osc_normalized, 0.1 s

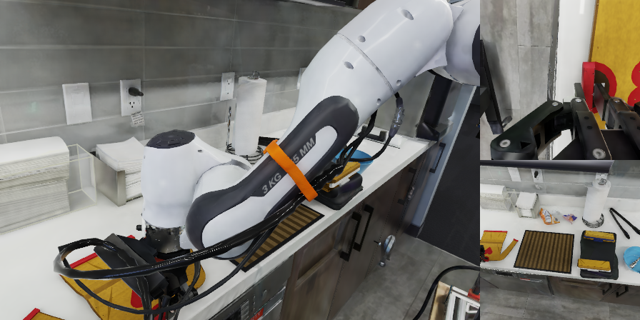R 515 332 22, 0 0 -100, 100 -7 0, 17. Camera 181 638 538, 52 -75 -41, -79 -60 11

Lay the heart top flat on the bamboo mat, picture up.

[0.000, -0.004, 0.001, -0.005, 0.003, -0.001, 1.00]
